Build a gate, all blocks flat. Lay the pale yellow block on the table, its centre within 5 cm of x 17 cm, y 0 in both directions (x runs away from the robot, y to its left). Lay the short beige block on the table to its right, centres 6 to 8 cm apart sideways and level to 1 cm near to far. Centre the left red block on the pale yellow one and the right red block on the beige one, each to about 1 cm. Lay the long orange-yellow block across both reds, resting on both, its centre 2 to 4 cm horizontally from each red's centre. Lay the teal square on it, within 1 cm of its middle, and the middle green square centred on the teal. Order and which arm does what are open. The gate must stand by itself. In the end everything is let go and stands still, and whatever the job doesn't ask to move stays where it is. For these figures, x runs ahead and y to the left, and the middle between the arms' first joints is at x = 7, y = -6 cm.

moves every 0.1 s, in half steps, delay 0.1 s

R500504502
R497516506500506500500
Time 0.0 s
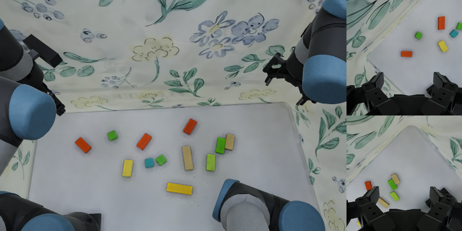C567 R568659326498600497577500436085 L415659318501600497579497439085

R494532509500514500500
R490552512500522500500
R487568516498528500500
R481584517498534498500
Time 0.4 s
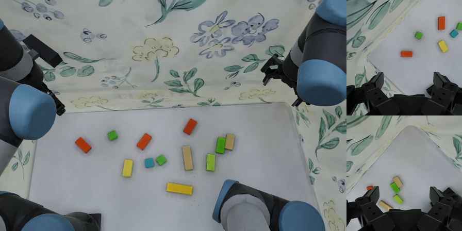C567 R566666329498600498569500428085 L415658318501600497579497439085

R475596514498538498500
R470606507498542498500
R469610500498544500500
R465614493498548500500
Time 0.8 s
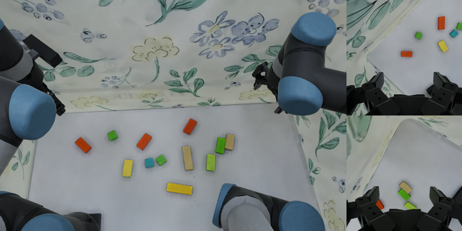C567 R562683331499600498548499412085 L415658318501600497579497439085

R462614487500548500500
R459612478500550498500
R461608470500548498500
R460602462498548500500
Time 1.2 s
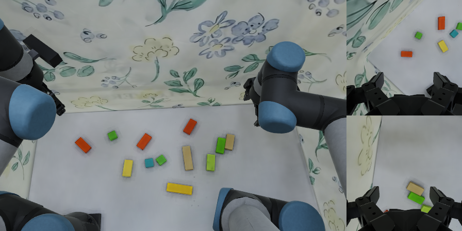C567 R556703329500600500519500402085 L415658318501600497579497439085

R463594457498544500500
R466584455498542500500
R470572454500536500500
R474562456500532500500
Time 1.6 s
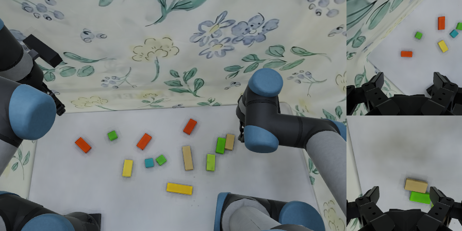C567 R550718322500600500492500400085 L415658318501600497579497439085

R479550459500526500500
R484538468498520500500
R490524478498512500500
R492512486
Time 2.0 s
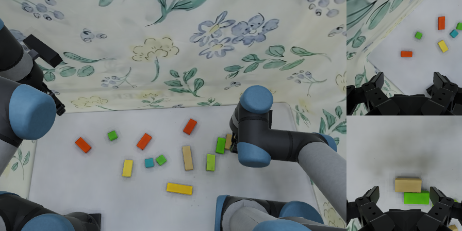C567 R547724317500600501478500402085 L415658318501600497579497439085

R498506491
R498504491
R500504492
R500504492
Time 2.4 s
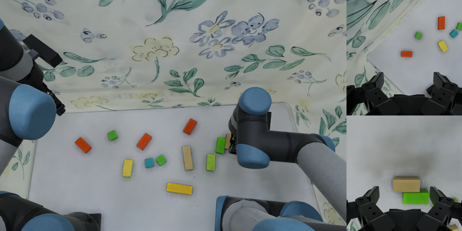C567 R546725317500600500478500402085 L415658318501600497579497439085

R501502496
hold
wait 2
R500510498500500500494
R500520498500500500494
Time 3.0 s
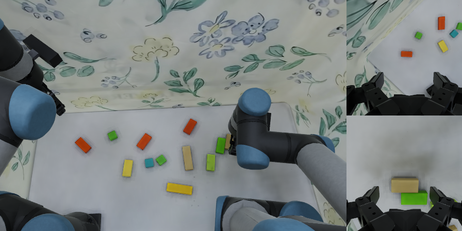C567 R546725316500600500478500402084 L415658318501600497579497439085

R500528498500500500494
R502528500
R502520500
R502518500
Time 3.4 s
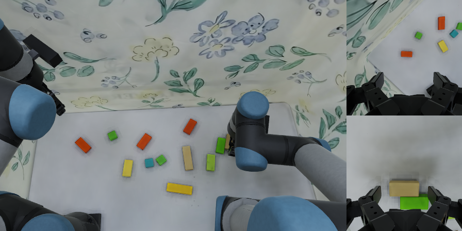C567 R546730316500600500478500402078 L415658318501600497579497439085

R500516500
R500518500
R500516500
R500514500
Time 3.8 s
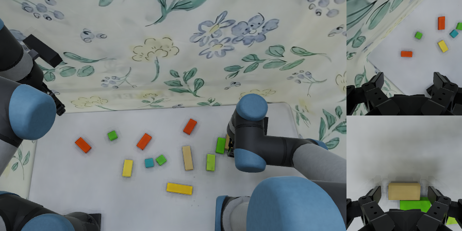C567 R546733316500600500478500402078 L415658318501600497579497439085

R500508500500500500460
R502502502500500500460
R502498502500500500460
R500498502500500500460
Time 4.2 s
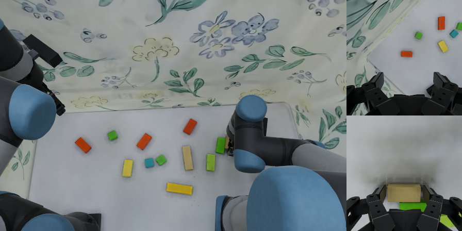C567 R546734316500600500478500402053 L415658318501600497579497439085

R500492500500500500460
R500492502500500500460
R502480502502500500460
R501476504
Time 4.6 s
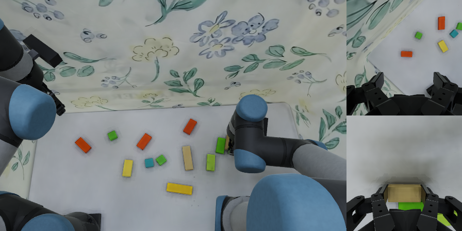C567 R546732315500600499478499402053 L415658318501600497579497439085

R501468506
R499468506
R499478506
R499490504
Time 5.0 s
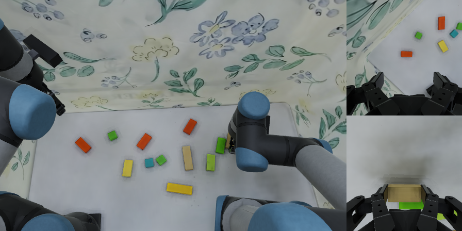C567 R547727315500600500478500402053 L415658318501600497579497439085

R499498504
R499498504
R499498504
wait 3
R492500499
R475500491500498500490
R447500480500494500490
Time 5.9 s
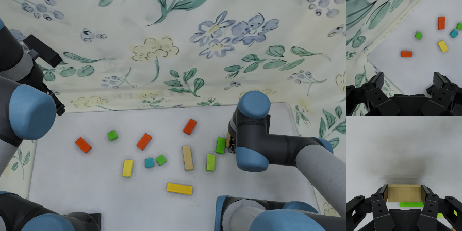C567 R545727315500600500478500402053 L415658318501600497579497439085

R421500463500490500490
R400500447498488500490
R389502428498486500490
R382502411500486500490
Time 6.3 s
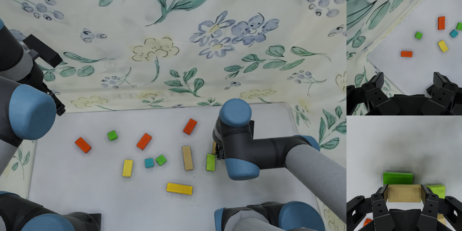C567 R529727307500600500485500401053 L415658318501600497579497439085

R386502393500484500490
R393502378500484500490
R405504366498484500490
R420504363500486500490
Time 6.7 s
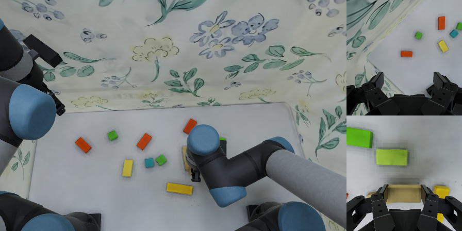C567 R509727286500600500495500400053 L415658318501600497579497439085

R438504366498486500490
R454502377500486498490
R469502394498488498490
R481502419500492498490
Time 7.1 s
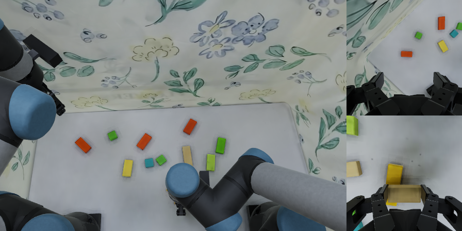C567 R499727264500600500504500400053 L415658318501600497579497439085

R491502450
R498502477
R501502494
hold
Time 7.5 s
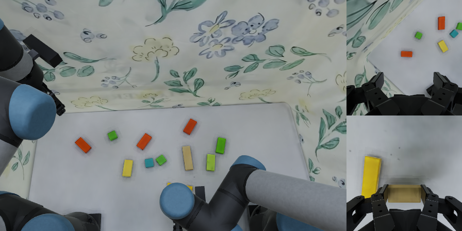C567 R497727258500600500505500400053 L415658318501600497579497439085

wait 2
R502510500
R500520500
R500520500
R502518498
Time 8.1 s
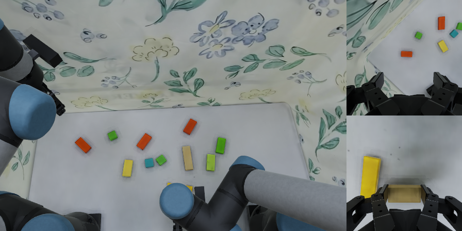C567 R497730258500600500505500400053 L415659318501600497579497439085

R502516498
R502520498
R502514498
R504512499
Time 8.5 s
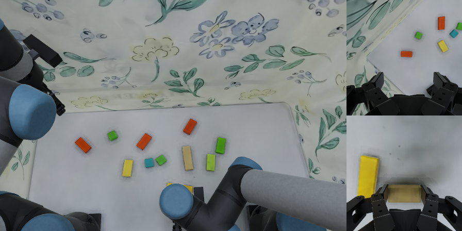C567 R497732258500600500505500400053 L415659318501600497579497439085

R504510499
R504510499
R502506498
R502504498500500500514
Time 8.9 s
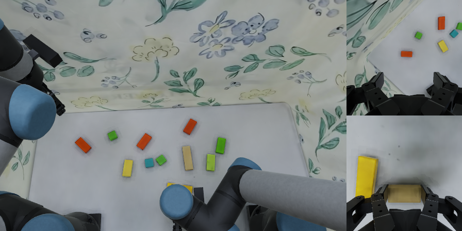C567 R497733258500600500505500400053 L415659318501600497579497439085

R502502498500500500514
R502498500500500500514
R502496500500500500509
R502488500
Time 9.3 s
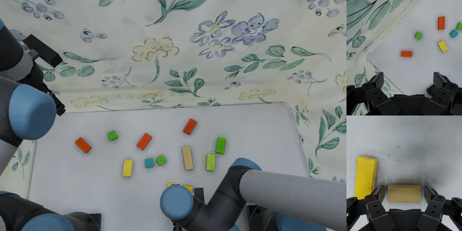C567 R497733257500600500505500400067 L415659318501600497579497439085

R502480500
R500474500
R500474502
R498482502
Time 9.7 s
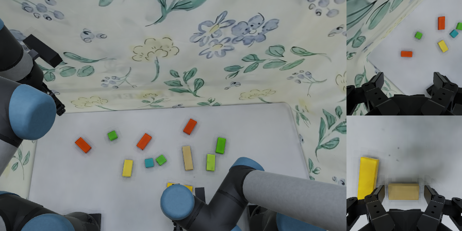C567 R497730257500600500505500400067 L415659318501600497579497439085

R500492502
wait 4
R499498504
R496498511500510500500
R494498523500520500500
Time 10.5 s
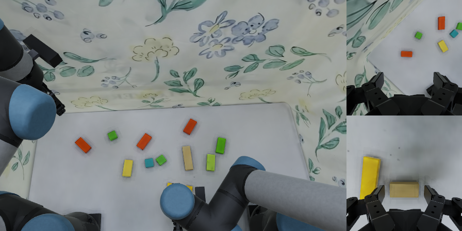C567 R497729258500600500504500400067 L415659318501600497579497439085

R491496537500534500500
R491496549500542500500
R489496561500552500500
R489496571498560500500
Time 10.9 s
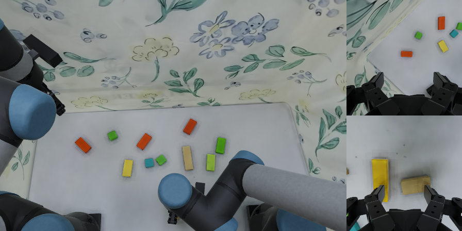C567 R496728266500600500480500402067 L415659318501600497579497439085

R491496580500568500500
R496496589500574500500
R499496593500578500500
R504496600498582500500
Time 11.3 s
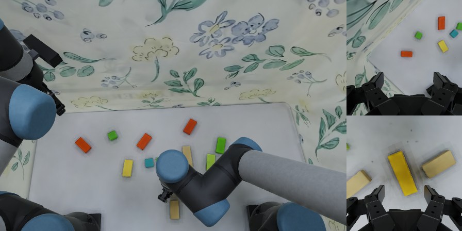C567 R494727281500600500439500421067 L415659318501600497579497439085

R508498601500584500500
R515498605500586500500
R519498605500584500500
R525498604498582500500
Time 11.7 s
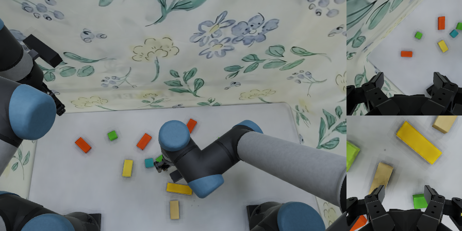C567 R497726300500600500407500463067 L415659318501600497579497439085

R530500601500580500500
R533502596500578500500
R534502588500572500500
R536502580500566500500
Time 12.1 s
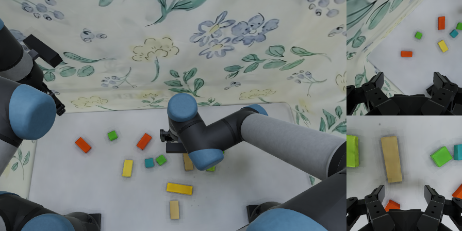C567 R502726317500600500401500511067 L415659318501600497579497439085

R535502572500560500500
R533502561500552500500
R527502550498542500500
R522502537498530500500
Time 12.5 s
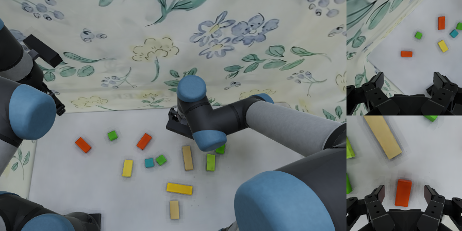C567 R508726329500600500410500543067 L415659318501600497579497439085

R514502523500518500500
R506502509500508500500
hold
hold
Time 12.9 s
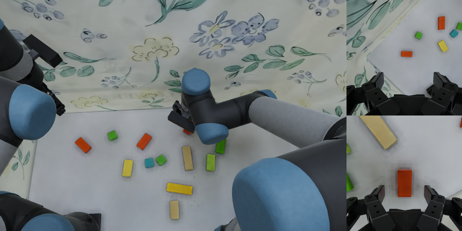C567 R510727331500600500413500550067 L415659318501600497579497439085

hold
hold
R500506500500500500484
R498512500500500500484
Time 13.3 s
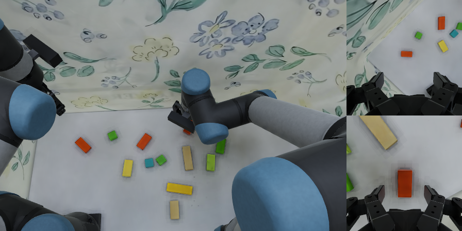C567 R510727331500600500413500550066 L415659318501600497579497439085

R498516498500500500484
R497518495
R499520496
R499522496
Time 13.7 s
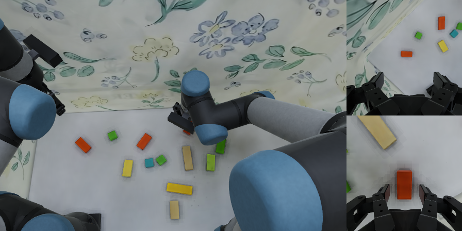C567 R509730332500600500414500550050 L415659318501600497579497439085

R499520496
R499518496
R498514498
R501508496500500500460
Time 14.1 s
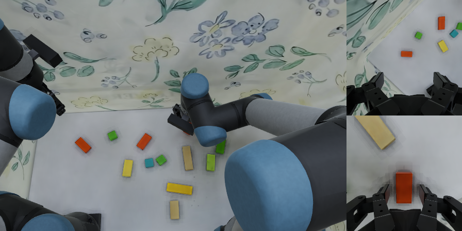C567 R509733332500600500414500550050 L415659318501600497579497439085

R501504496500500500460
R501500496500500500460
R498498498500500500466
R498494498500500500473
